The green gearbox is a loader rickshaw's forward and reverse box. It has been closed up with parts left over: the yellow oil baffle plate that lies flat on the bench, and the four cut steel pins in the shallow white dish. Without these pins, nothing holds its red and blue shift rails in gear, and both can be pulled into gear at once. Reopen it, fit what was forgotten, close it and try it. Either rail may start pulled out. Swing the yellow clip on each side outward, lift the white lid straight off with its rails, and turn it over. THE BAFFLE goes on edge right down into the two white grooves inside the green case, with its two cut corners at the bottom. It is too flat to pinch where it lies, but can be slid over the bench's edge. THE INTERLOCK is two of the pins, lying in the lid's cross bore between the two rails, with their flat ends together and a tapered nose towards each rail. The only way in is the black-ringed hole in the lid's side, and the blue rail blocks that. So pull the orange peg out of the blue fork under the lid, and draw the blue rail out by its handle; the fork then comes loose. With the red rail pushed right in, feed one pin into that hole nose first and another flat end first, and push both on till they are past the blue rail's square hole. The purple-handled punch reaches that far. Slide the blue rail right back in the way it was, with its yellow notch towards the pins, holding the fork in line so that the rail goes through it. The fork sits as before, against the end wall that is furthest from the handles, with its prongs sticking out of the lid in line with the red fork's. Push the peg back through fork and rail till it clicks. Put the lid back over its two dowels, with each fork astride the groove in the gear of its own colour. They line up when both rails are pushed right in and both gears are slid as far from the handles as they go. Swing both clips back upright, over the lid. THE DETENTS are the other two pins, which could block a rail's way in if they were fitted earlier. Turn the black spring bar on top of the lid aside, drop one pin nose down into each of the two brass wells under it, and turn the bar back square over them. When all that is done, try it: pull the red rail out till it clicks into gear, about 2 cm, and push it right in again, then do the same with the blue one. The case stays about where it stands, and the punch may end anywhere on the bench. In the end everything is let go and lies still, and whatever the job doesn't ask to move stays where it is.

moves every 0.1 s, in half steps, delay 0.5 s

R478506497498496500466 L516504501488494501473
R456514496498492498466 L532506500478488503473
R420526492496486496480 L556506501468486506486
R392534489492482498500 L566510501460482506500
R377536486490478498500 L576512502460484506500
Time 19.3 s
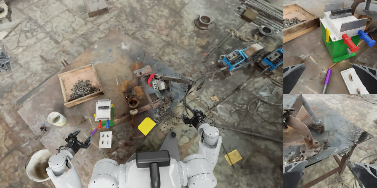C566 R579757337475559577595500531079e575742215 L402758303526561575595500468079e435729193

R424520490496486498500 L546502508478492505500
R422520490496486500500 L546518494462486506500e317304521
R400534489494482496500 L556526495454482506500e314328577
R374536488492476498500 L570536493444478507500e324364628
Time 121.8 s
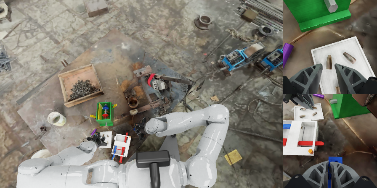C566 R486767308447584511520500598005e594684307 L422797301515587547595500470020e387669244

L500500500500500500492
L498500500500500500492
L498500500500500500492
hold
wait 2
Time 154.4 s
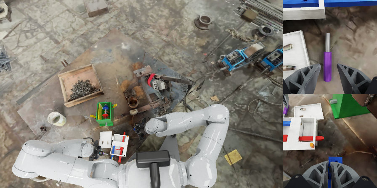C566 R486767308447584511520500598005e593684307 L421791271518598495484498401027e395651259

R392490459498494492496 L522480419467430488500
R390490459498494490496 L514476421467430486500
R400492463498494490496 L499480440469432485500
R411496468500496492496 L494482454469434481500
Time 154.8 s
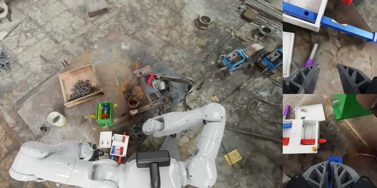C566 R482767306449585510520500598005e587685310 L427788260527595486518481403027e396648257

R439512479 L491488472469436477500
R463528484498498498496e450500496 L491492480471438475500
R486532493e474496497 L503510484479456481500
R498526502 L517526485485472487500
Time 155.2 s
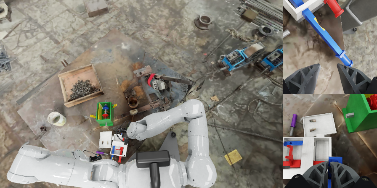C566 R462765299456589508518500598005e563688316 L433784245546587482559455432027e395648255

R500514502 L524524493492484494500
R500506498 L520520497
L512512499
L508502500
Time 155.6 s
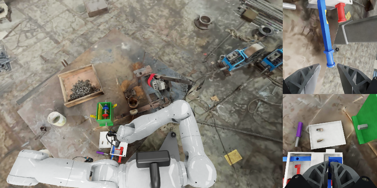C566 R450769294458591506516501599005e549688315 L433782239568573491570432478027e392654251

hold
hold
R494518496500498500496 L510508498
R490536492 L518516499502498500500
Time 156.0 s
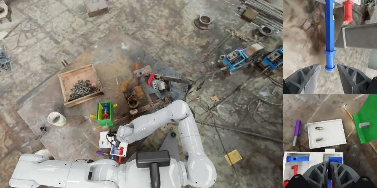C566 R451771295459591506516500599005e548689315 L437786238571571494569429485027e389660249

R494546492 L526518497
R498544494 L528520495500496498500
R500538496 L524518497
R500534492 L518514499
R501520488 L508508500
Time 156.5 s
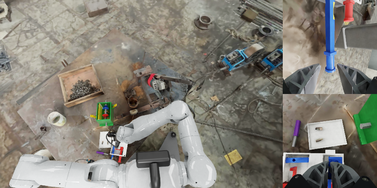C566 R449774294458591507515500599005e547690315 L438787238570571494570430485027e388662248

R499508484 L504502500
R498500490
R500500494
L500500500502498500472
